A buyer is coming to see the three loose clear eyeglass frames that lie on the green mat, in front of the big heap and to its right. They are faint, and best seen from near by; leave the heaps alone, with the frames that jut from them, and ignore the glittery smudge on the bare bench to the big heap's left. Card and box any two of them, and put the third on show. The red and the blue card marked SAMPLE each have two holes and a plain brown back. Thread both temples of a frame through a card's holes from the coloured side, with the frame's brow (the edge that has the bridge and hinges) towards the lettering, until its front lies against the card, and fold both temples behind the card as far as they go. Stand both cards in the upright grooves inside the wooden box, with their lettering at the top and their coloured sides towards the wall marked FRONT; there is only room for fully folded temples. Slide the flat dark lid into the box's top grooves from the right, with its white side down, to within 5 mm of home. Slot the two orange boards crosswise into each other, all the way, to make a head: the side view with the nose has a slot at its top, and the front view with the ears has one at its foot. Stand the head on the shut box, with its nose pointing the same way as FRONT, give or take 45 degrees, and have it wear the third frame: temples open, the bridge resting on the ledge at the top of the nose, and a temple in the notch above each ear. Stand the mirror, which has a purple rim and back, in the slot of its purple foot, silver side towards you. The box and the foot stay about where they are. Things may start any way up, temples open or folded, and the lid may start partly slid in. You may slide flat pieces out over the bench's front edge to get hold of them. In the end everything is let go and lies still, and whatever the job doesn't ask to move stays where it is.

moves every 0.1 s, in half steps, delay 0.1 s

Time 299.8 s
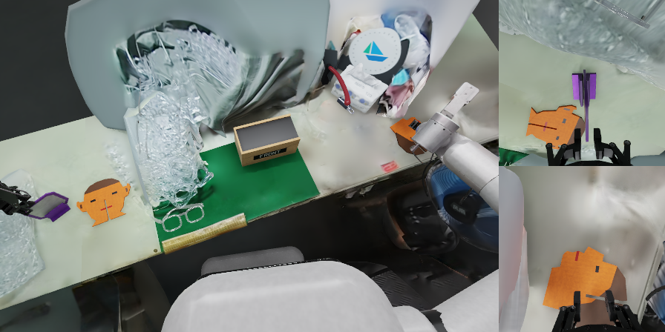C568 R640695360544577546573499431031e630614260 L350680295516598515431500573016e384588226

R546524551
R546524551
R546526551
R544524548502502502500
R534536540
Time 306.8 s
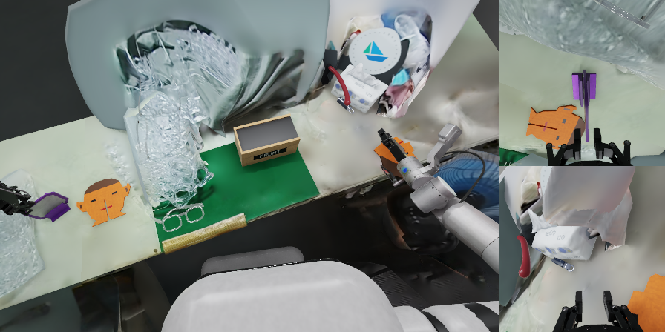C568 R610693355488539591579559486027e635621231 L350680295516598515431500573016e384588226

R560492446514492498500e499494445
R561488442515492496500e501488447
R562488438513492496500e500484451
R557488439509492493500e500482455
R553488442508492491500e499480461
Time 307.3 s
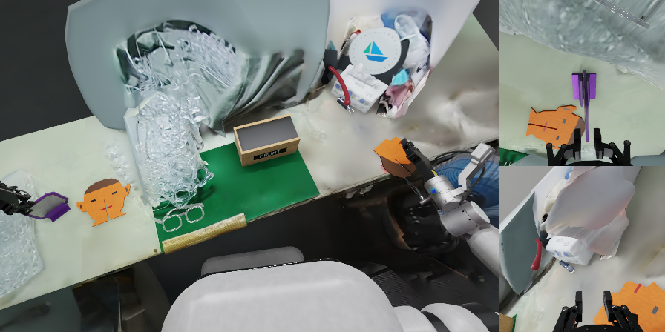C568 R623687342479525595582558503027e635619220 L350680295516598515431500573016e384588226

R543486449505494493500e498482467
R538490458503496494500e499484473
R528492466503496496500e499488482
R520498479e498492487
R512500490e499498494
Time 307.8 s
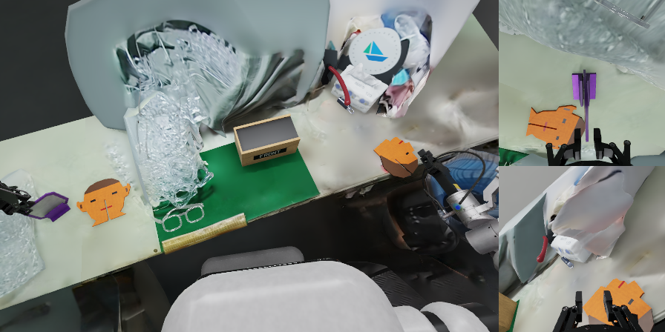C568 R630683334475522594584554510027e635616214 L350680295516598515431500573016e384588226

R505500497
hold
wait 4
R499510492502506513500
R497520483503512527500
R498528479504514535500
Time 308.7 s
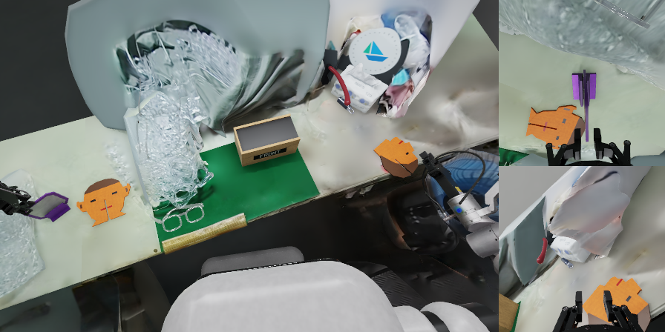C568 R630685331477519595579561507027e633618212 L350680295516598515431500573016e384588226

R497524483506514536500
R497524483506516536500
R497524483504516535500
R497524481504514535500
R497524481506514536500
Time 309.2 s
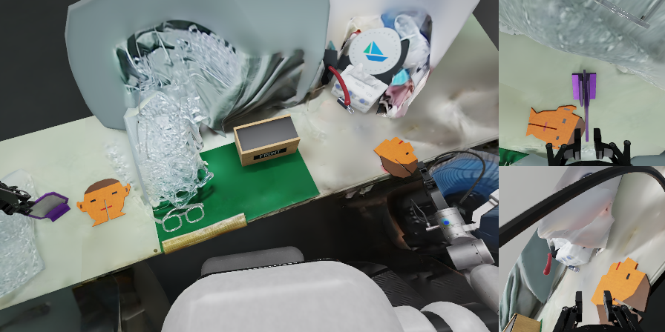C568 R629692326484510598556583501027e627629206 L350680295516598515431500573016e384588226

R497526481504516535500
R495526483504516535500
R495524483506514536500
R497526481504516535500
R497526481504516535500
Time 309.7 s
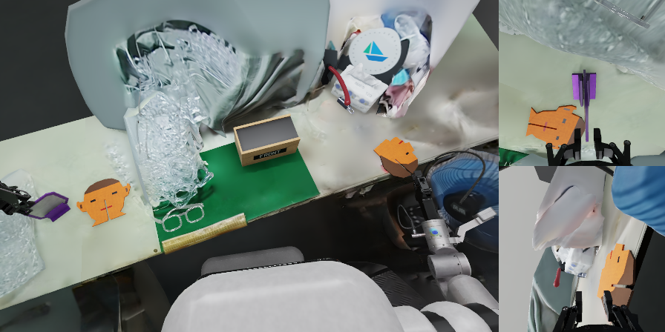C568 R628698321496503600528596498027e620638202 L350680295516598515431500573016e384588226

R493526481504514535500
R496536485504514533500
R498542489504514533500
R499548518502510521500e456556519
R500548545501504506500e460560542
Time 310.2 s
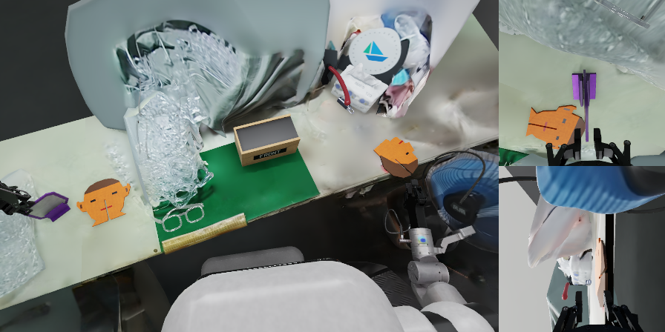C568 R627708319506501600501600499027e613647202 L350680295516598515431500573016e384588226

R506522556
R505504554
R502496535
R501496518
R501498506502500500473
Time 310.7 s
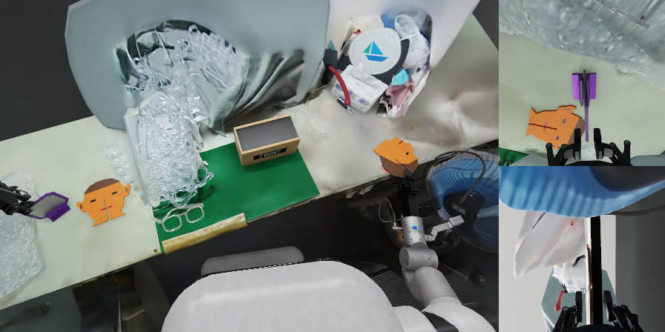C568 R628711328507500600500600500027e609654208 L350680295516598515431500573016e384588226

R501500504500500500473
R500500502500500500484
hold
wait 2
R499490496
R498478489
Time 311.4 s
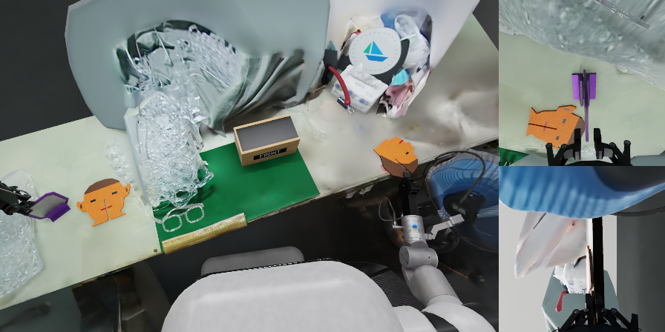C568 R627710328507500600500600500003e608654208 L350680295516598515431500573016e384588226

R493474484
R486480485e489496472
R484488487e484500475
R488490488
R490492490
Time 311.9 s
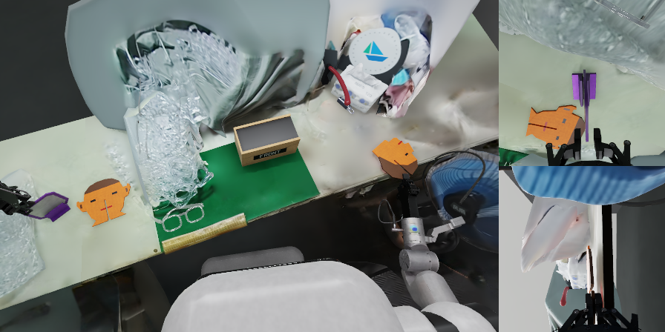C568 R624706325507500600500600500003e608652203 L350680295516598515431500573016e384588226

R489490492
R489490492
R489490492
R493494493
R498496498
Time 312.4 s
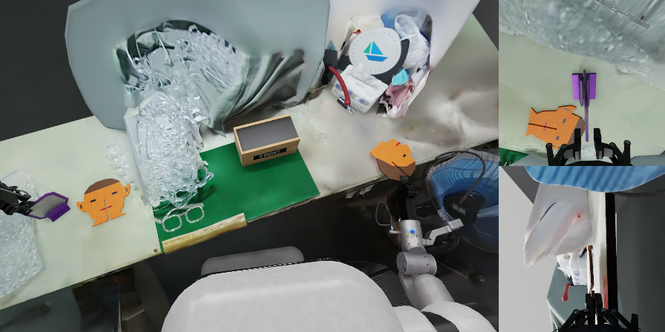C568 R622705323507500600500600500003e607651200 L350680295516598515431500573016e384588226

hold
R502496500
R502496500
R502496500
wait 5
R471500489500506500498
R445502478500514500498
R426508471499516504498
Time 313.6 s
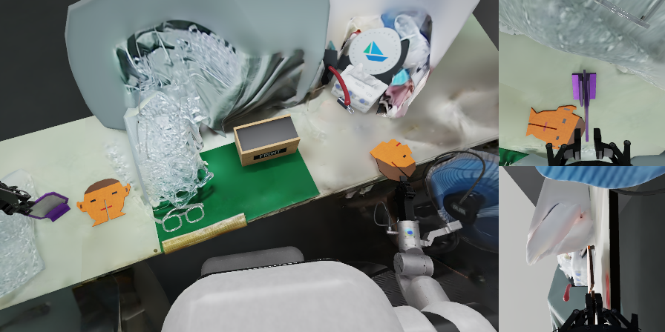C568 R617704322512499599502600500003e603652197 L350680295516598515431500573016e384588226

R426508471499518504498
R428506473500518502498
R426506473500518502498
R428506473499518504498
R428506473501516504498
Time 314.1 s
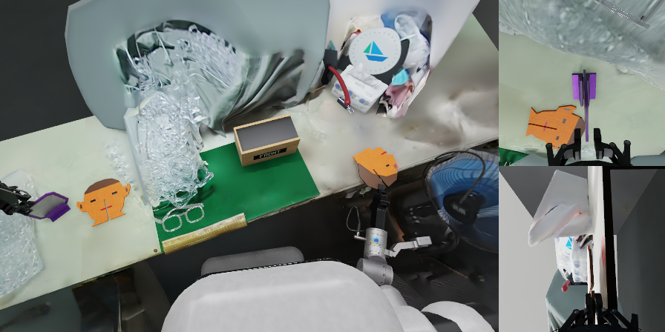C568 R600705315528500596502600500003e590655191 L350680295516598515431500573016e384588226

R431504476501516504498
R456504486499510504498
R463504492500508502498e485506504
R467506490500508500498e490508508
R459508491500506502498
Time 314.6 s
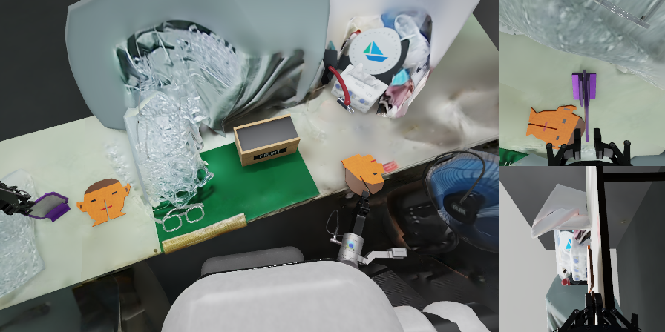C568 R588706310538500593501600500004e580658189 L350680295516598515431500573016e384588226

R471506493500506502498
R475506494502506500498
R481504495e508508514
R484506497500502502498e520506514
R491506505
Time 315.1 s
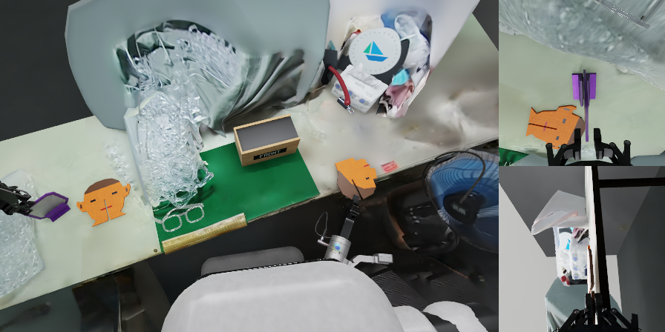C568 R583708308542500591500600500004e577659190 L350680295516598515431500573016e384588226

R497512504
R500516502
R500514502e514506515
R500506502500502500518e516504513
R497500506500498498518
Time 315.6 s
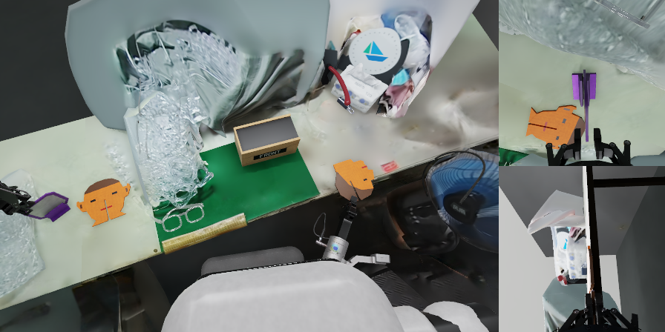C568 R583710308543500590500600500006e579660192 L350680295516598515431500573016e384588226

R497500504500498500514
hold
hold
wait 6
R495500481500496500505
R488502461500490500505
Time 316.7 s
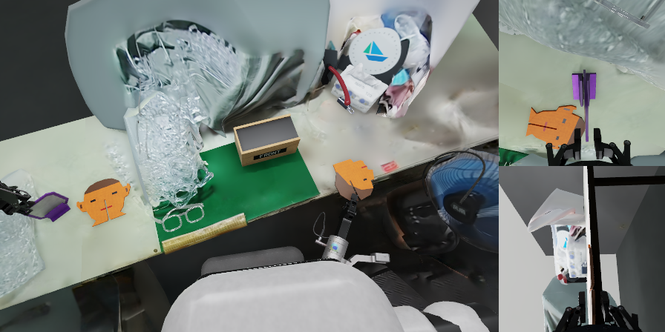C568 R582710308541499591500600501021e583659193 L350680295516598515431500573016e384588226

R504506468498478500500
R519504485498466498500
R533498496499464496500
R533500498499464496500
R531500497498462498500
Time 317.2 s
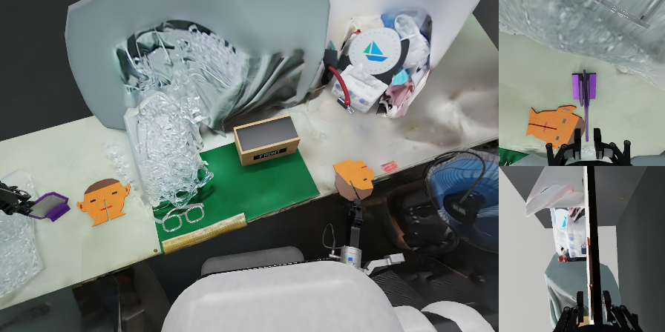C568 R585710304515499599499600501024e597652191 L350680295516598515431500573016e384588226

R533502498499462496500
R533502500499464496500
R532502502501464496500
R529500507501464496500
R528502515499464496500
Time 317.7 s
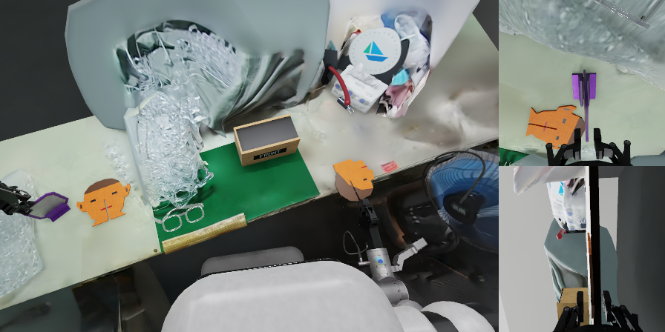C568 R591711304482500598499600500024e613644198 L350680295516598515431500573016e384588226

R525498521501464496500
R527498519501464496500
R525500519500462498500
R527500521500462498500
R521500528503468496500
